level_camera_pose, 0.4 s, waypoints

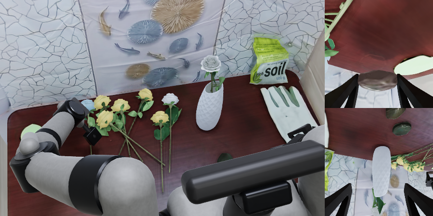R 320 946 511, -45 72 53, -76 0 -65, 69. L -304 1078 657, -40 87 28, -58 0 -82, 50. Camera 1138, 0 83 55, 100 0 0
R580737378455572553424500435069 L424769414460587528442500418050

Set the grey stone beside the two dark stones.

R580737378455572553424500435070 L428748412458586528443499417043
